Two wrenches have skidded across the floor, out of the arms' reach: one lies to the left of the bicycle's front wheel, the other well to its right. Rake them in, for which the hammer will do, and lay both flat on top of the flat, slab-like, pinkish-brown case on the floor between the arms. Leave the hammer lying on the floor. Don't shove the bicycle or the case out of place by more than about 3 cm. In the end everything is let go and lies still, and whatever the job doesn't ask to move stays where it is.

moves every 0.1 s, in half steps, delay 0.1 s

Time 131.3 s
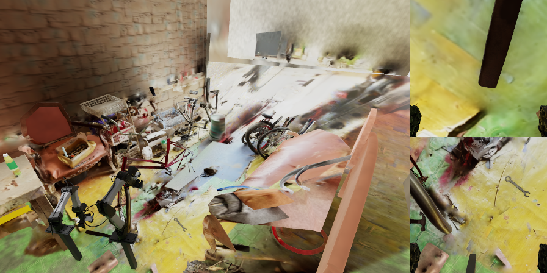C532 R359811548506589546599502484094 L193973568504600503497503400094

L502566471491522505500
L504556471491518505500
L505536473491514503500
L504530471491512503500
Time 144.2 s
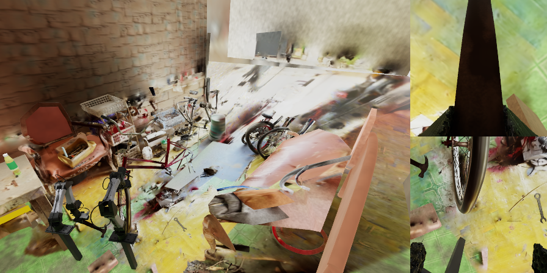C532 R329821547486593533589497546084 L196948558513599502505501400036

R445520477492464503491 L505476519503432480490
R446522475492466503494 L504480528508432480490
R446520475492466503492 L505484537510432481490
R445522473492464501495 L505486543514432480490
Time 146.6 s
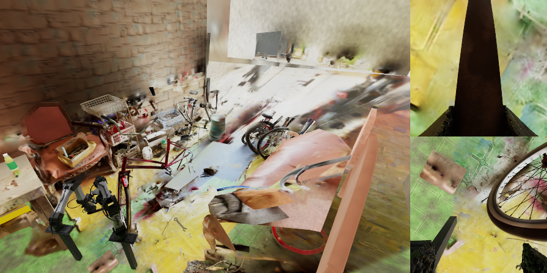C532 R293835526480598505518499598069 L208952591505597525599499484036

R493524481495482487500 L531494631536468500490
R496524482497484486500 L526492625536470500490
R498522484497486486500 L521490616534472500490
R502518489497490491500 L511486600534478500490
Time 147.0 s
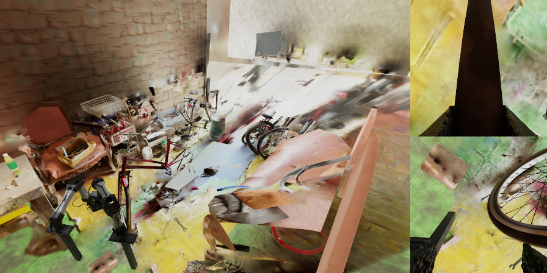C532 R290837524483599503510499600069 L214954600504596527600498491036

R502518489497490491500 L508484599535478502490
R502518489496490489500 L508482599537480502490
R500518487496488489500 L510482603537480502490
R502518487496490489500 L513480606539482501490
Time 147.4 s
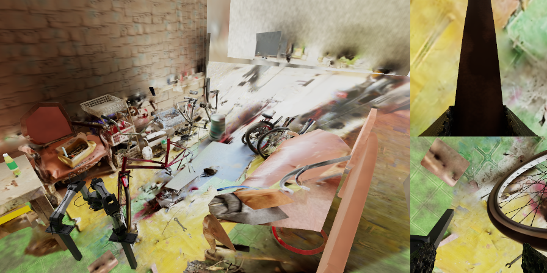C532 R289838523485599502506499600069 L216955602502597526600499495036

R502516489497490491500 L512478608540482500490
R504514488497490491500 L512478608541482502490
R502516489496490489500 L511476607541482502490
R504516488496492489500 L510476603541484502490
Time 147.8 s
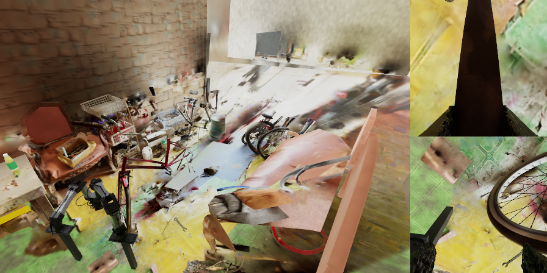C532 R289839522487599502502499600069 L217956605502596526600499497036

R505514490497494491500 L506476598539484501490
R507510491497496492500 L503476595539486501490
R507510491497496492500 L502474593539486501490
R507510491495496493500 L501474591539486503490
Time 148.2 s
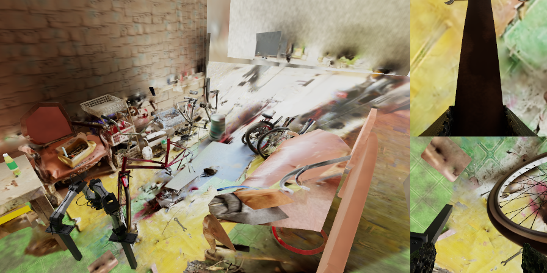C532 R288840522489599501500499600069 L218956606502596526600499498036

R507510491495496493500 L502474593541486502490
R507508491496498495500 L502474593541486502490
R506506494 L503472590539488501490
R504504494 L504470586538492499490
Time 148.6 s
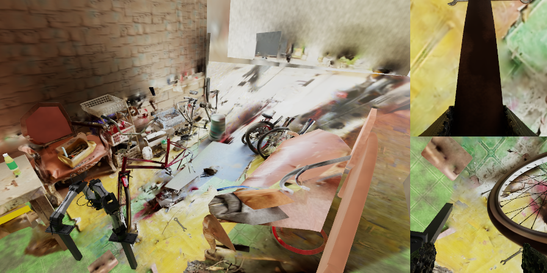C532 R288841522490599501499499600069 L218957607499596527600500501036

R505500496 L507470578537494497490
R503500497 L508472569533498497490
R503500497 L509476560528498496490
R503500497 L510478550524500496490
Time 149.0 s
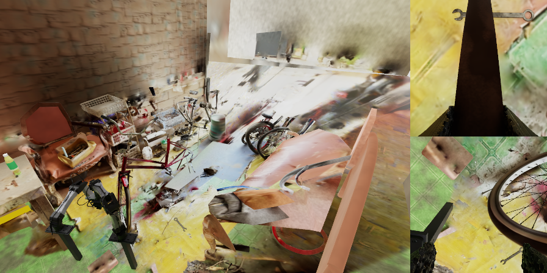C532 R288841521490600501499499600069 L217955611497594533600502504036

R503500497 L511482541520500497490
R503500497 L509484535518502496490
R503500497 L508488527514502497490
R503500497 L505490519510500498490
